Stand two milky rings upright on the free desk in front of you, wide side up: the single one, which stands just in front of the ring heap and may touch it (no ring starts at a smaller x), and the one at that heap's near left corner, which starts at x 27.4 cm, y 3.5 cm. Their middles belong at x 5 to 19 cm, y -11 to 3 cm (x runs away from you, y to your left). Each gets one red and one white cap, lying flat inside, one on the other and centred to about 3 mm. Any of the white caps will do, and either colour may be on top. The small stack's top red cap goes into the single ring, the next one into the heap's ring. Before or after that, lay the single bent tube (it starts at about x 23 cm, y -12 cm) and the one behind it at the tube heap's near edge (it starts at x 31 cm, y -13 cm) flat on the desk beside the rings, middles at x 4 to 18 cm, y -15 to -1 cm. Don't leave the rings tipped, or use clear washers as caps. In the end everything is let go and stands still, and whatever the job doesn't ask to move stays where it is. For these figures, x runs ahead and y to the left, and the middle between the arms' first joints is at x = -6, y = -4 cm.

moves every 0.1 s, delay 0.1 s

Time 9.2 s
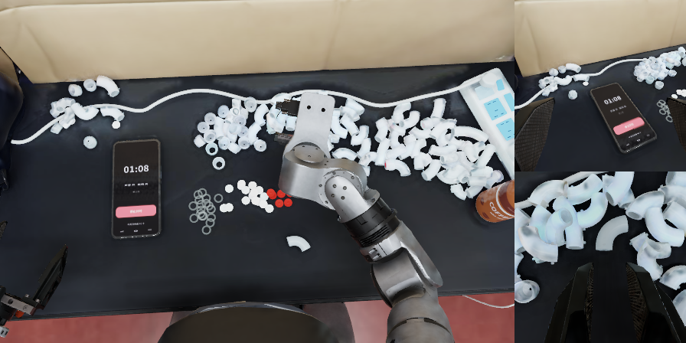C576 R518686312511583555598500481022e544651254 L428649268536525590593497464082e445656203

R502515512
R503517510
R503514508
R502510505
R501506502
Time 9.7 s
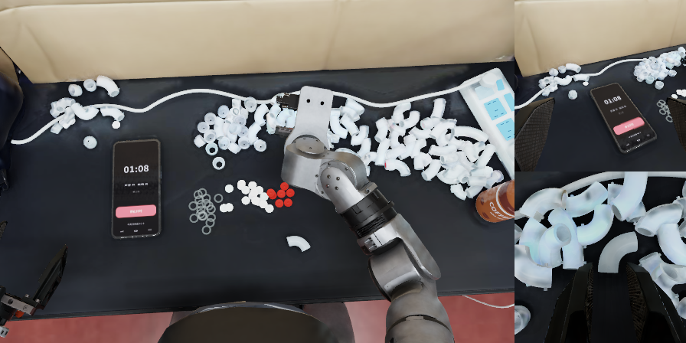C576 R518691316510583556598500483022e543650256 L428649268536525590593497464082e445656203

R501503501
hold
hold
hold
R499500500500500500485
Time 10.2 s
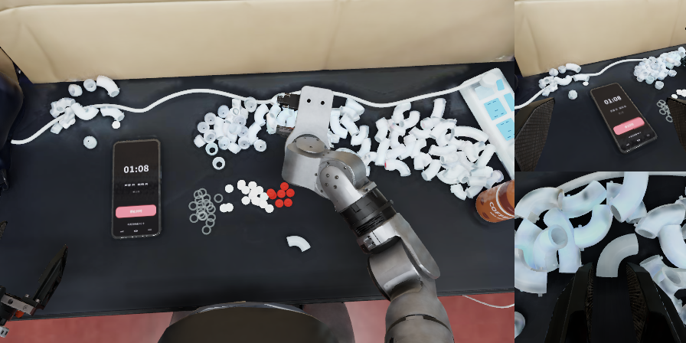C576 R519692317510583556598500483022e543650257 L428649268536525590593497464082e445656203

R500500500500500500485
R500487500500500500493
R500474500500500500493
R495476488499500501493
R491486477
